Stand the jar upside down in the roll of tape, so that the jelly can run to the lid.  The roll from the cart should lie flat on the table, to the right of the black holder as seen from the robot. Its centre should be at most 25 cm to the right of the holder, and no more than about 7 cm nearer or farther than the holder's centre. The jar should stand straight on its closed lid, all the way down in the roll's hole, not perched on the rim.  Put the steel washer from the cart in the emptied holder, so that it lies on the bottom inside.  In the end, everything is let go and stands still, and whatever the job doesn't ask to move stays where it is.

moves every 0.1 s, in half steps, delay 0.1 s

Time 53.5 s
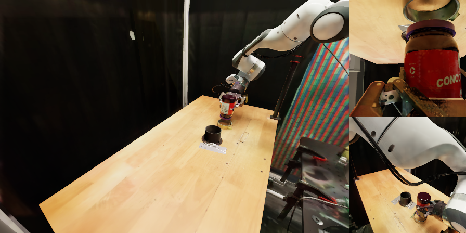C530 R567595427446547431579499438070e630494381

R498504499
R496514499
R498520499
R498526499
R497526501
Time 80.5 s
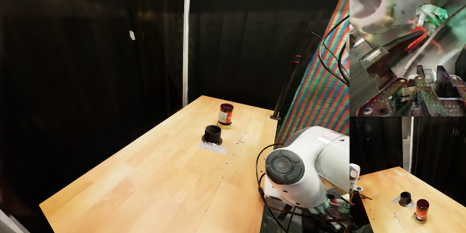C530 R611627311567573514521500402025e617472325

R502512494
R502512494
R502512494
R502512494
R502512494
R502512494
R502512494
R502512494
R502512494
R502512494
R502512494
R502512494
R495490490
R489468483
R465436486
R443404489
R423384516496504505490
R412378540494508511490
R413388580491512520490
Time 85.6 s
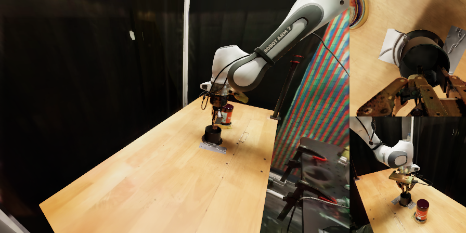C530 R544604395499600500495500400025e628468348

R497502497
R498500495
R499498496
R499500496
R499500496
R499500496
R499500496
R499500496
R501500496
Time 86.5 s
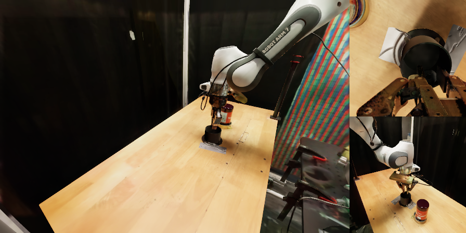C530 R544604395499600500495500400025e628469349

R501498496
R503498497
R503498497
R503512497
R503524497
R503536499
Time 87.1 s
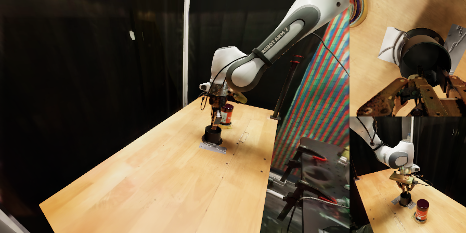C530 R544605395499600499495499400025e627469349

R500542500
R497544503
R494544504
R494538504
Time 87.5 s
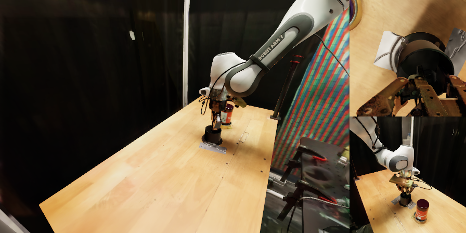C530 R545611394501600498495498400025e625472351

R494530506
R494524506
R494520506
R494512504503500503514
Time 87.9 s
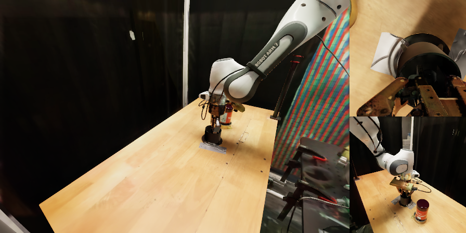C530 R545615394501600498495498400025e623474352

R494508504503500503509
R494502504503500503509
R497500503
R497500503
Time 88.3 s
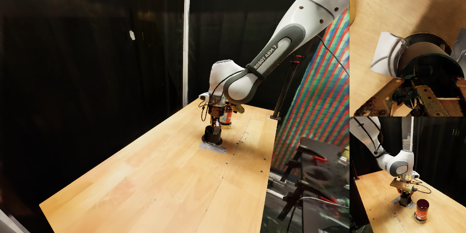C530 R544616394500600498494498400033e622474352

R497500503
R497500503
R497500503
R497500503
R497500503
hold
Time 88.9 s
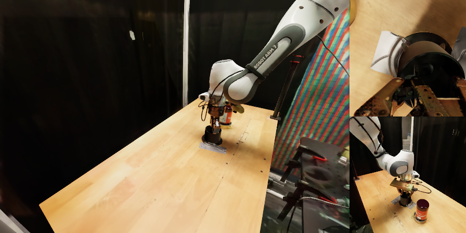C530 R544616395500600498494498400033e622474352

R502480501
R504456499
R504432499
R507410498
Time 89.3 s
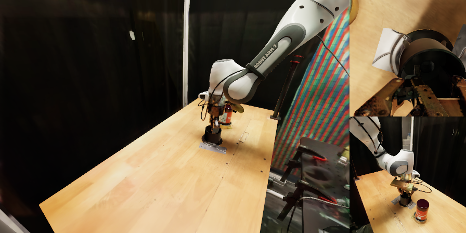C530 R542614396498600499494499400033e624473351

R522394491499500485512
R533386484497500472512
R540388482497500461522
R541394485500502456513
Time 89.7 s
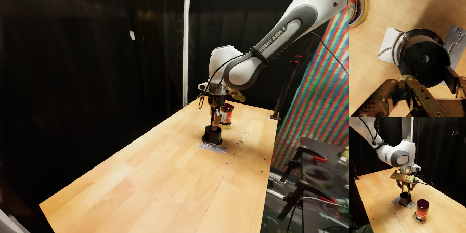C530 R544600394506600497496497400046e627469348

R535418491503504461516
R530440498505504468507
R522466503504504476505
R519480507505504485500
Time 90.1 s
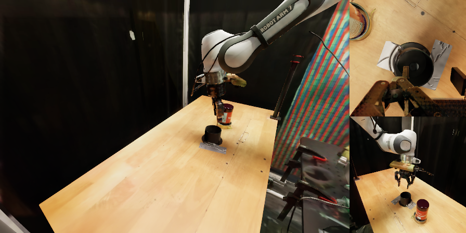C530 R547590392521598496497497400063e628468346

R514490509504504489500
R514494509505506491500
R512494508505504491500
R511494506505504491500
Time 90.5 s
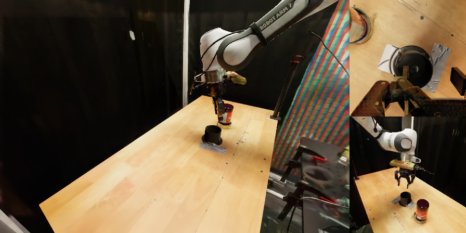C530 R548589392522598496496497400063e628468346

R511494506505504491500
R511494506505504491500
R511492506505504491500
R511492506505504491500
R507494504504504493500
R505494504504504495500
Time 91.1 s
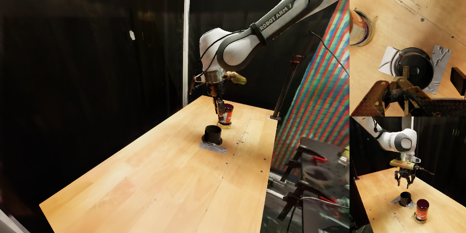C530 R549589392523597496496497400063e628468346

R505496504504504495500
R507496504504502495500
R507496504504502495500
R507496504504502495500
R505496504504502495500
R505496504504504495500
R505496504504504495500
R505496504502504494500
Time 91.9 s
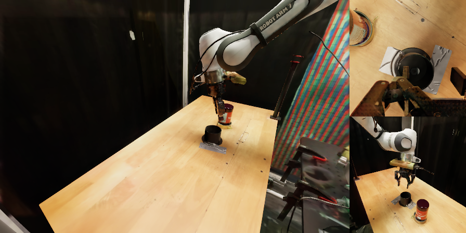C530 R549589392524597497495498400063e627468346

R507496504
R507496504
R505496504
R505494504
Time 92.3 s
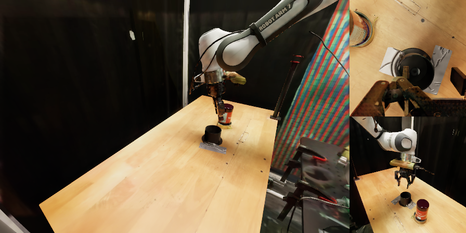C530 R549589393524597497495498400063e627468346

R506494502
R506494502
R506496502
R506496502
R506496502
R506496502
R506496502
R503496503
R501496503
hold
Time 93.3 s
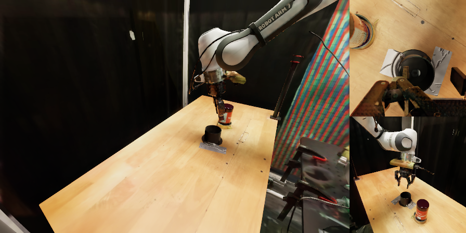C530 R549589393525597497494498400063e627468346

hold
hold
hold
hold
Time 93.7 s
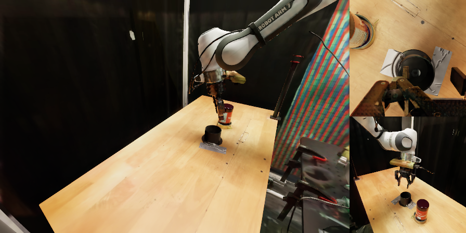C530 R549588393525597497494498400063e627468346

done
